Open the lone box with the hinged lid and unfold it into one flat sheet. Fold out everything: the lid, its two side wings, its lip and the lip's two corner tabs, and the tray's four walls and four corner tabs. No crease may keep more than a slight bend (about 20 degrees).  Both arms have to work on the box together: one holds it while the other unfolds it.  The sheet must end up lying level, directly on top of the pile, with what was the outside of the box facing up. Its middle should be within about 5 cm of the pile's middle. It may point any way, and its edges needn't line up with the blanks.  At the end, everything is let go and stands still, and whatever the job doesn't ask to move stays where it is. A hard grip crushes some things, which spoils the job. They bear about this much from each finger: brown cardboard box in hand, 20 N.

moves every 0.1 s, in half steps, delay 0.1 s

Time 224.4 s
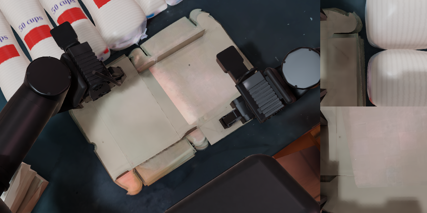C578 R555770300501600501585499553098e627674305 L467761308499600500584501554097e436672239

R495500497 L541502434
R495500497 L541502434
R495500497 L540502435
R495500497 L541504434
R495500497 L542504432
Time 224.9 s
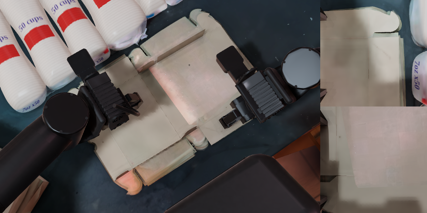C578 R555770300501600501585499553098e627674305 L478761291500600500584500554097e429675229

R496500495 L542504432
R496498495 L542504432
R495500497 L540504431
R496500495 L540504431
R496500495 L542512432
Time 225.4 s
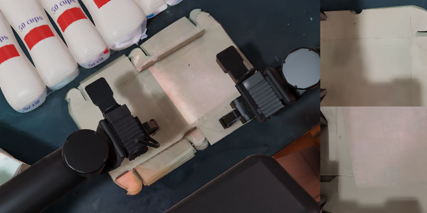C578 R555770300500600501585499553098e627674305 L487760277500600500584500554097e427678223

R496500495 L542522432
R496500495 L528518454e499502497
R496500495 L521528461e501500503
R496500495 L518534469
R496500495 L517528470
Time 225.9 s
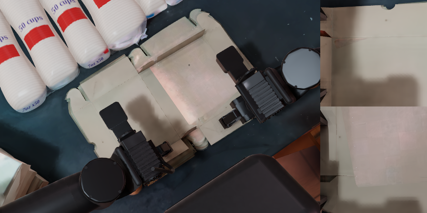C578 R555770300500600501585499553098e627674305 L494766266499600501584500554097e427681220

R496500495 L514522478
R496500495 L509522489
R496500495 L507522490e502496511
R496500495 L502516494e501490513
R496500495 L493474510
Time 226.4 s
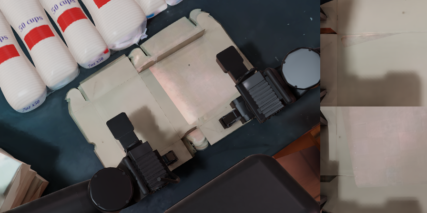C578 R555770300500600501585499553098e627674305 L496770262501600499584500554097e428683220

R496500495 L490438520
R496500495 L494448520
R496500495 L497480512
R496500495
R498500496
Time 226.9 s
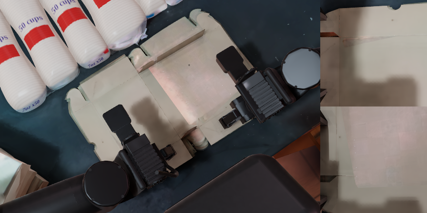C578 R554770300500600501585499553098e627674305 L495762265500600500584500554097e427678223

R498500496
R496500495
R496500495
R498500496
R498500496
R498500496
R496500495
R496500495
R498500496
R498500496 L507498526
R498500496 L516494553
R498500496 L520486575
R498500496 L520486575
R498500496 L536494566e538486558
R498500496 L552502555e547494559
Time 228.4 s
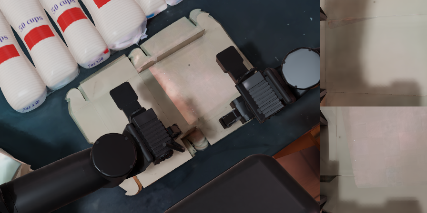C578 R554770300500600501585499553098e627674305 L499760278500600499584500554097e432678231

R498500496 L554504545
R498500496 L546512499
R498500496 L542518458
R498500496 L528516456
R498500496 L524524463
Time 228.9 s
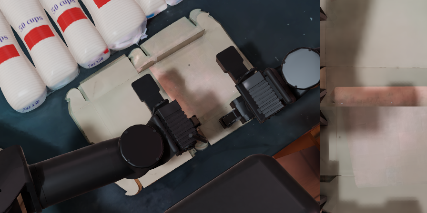C578 R554770300500600501585499553098e627674305 L510762280500600500584500554097e440680239

R498500496 L523534465e512514500
R496470499 L523534465e511510502
R494440501 L513522480
R490420508 L506516494
R489444510 L503512495
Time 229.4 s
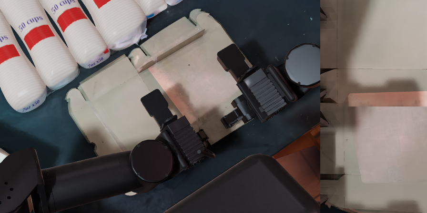C578 R555764299501600500585499553096e628672305 L513768274500600500584500554097e442682239

R475464517497484505460 L502510497
R464472522493468507460 L501510498
R455470533495468508460 L497478498
R460474529495472508460 L495444497
R461476523495474508468 L493428503
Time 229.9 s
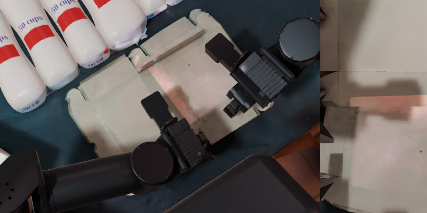C578 R550756304499600496573504568050e624670309 L513767273500600499584501554097e441682238

R464476522496476507479 L475440491505500496500
R463476521494474506492 L458452477505500496500e445454471
R464476522494474506500 L448460471502498497500e444450466
R463474521496476507500e460510517 L445458471502500497500
R464474522496474507500e459510516 L444458468503500495500
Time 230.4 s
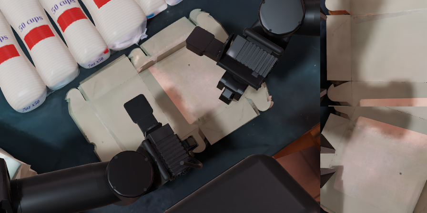C578 R543752308497599490555510583024e615671314 L505754268503600501584497554097e431673232

R465478518494476506500 L447460468
R464476519494476506500 L449462469504498498500
R463474521495474508500 L447460468505498496500
R464474522496474507500 L447460468503498495500e458450429
R466474519494476506500e454484520 L447460468503498495500e464450427
